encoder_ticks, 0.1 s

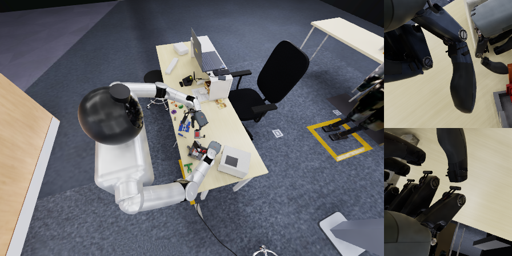R joints -47 -2 59 -47 45 17 -13, 457 -46 58, -5 11 -99, 68 73 5, 13, tips 22 91 50, 6 134 127, -22 87 78, -43 102 82, -63 120 75. L joints -63 18 -70 -62 -29 -35 -40, 401 96 174, -32 -13 -94, -36 93 0, 24, tips 20 -60 63, 14 -133 135, -18 -101 59, -38 -117 63, -56 -130 67. Camera 177 -462 1081, 19 52 -83, 94 -34 0
1513,2024,2717,1509,2564,2237,1900,13,22,91,50,6,134,127,-22,87,78,-43,102,82,-63,120,75,1336,2254,1249,1345,1721,1651,1589,24,20,-60,63,14,-133,135,-18,-101,59,-38,-117,63,-56,-130,67

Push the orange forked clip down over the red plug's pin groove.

1513,2032,2719,1531,2567,2224,1891,0,22,90,50,6,134,127,-22,86,78,-43,102,82,-63,120,75,1336,2254,1249,1345,1721,1651,1589,30,20,-60,63,14,-132,135,-18,-101,59,-38,-117,63,-56,-130,67
